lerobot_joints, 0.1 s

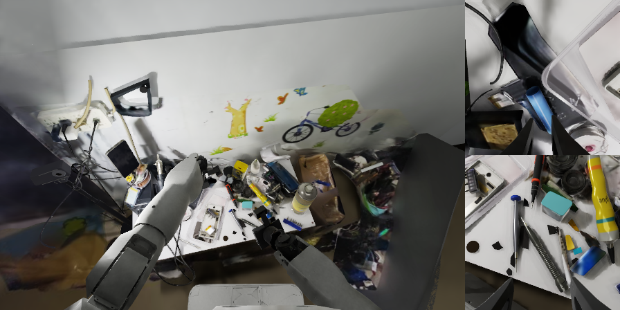R joints 13 -22 36 93 -17 -33 -8, 374 -48 124, 51 30 -81, 50 -87 -1, 50. L joints 21 14 -32 -51 -50 38 58, 559 205 74, 1 8 -100, -91 -41 -5, 16. Torso joints -349. Base. Camera 161 59 1023, 51 0 -86, -1 -100 0
{"right_j1.pos": 12.5, "right_j2.pos": -22.5, "right_j3.pos": 36.3, "right_j4.pos": 92.7, "right_j5.pos": -17.4, "right_j6.pos": -32.8, "right_j7.pos": -7.9, "right_grip.pos": 55, "left_j1.pos": 20.7, "left_j2.pos": 14.1, "left_j3.pos": -32.1, "left_j4.pos": -51.2, "left_j5.pos": -49.8, "left_j6.pos": 37.8, "left_j7.pos": 57.9, "left_grip.pos": 18, "t1.pos": -349.5, "forward.pos": 0.0, "left.pos": 0.0, "turn_left.pos": 0.0}

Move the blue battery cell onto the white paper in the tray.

{"right_j1.pos": 12.5, "right_j2.pos": -22.5, "right_j3.pos": 36.3, "right_j4.pos": 92.7, "right_j5.pos": -17.4, "right_j6.pos": -32.8, "right_j7.pos": -7.9, "right_grip.pos": 57, "left_j1.pos": 22.4, "left_j2.pos": 12.5, "left_j3.pos": -30.4, "left_j4.pos": -45.3, "left_j5.pos": -49.5, "left_j6.pos": 39.7, "left_j7.pos": 56.6, "left_grip.pos": 37, "t1.pos": -349.5, "forward.pos": 0.0, "left.pos": 0.0, "turn_left.pos": 0.0}
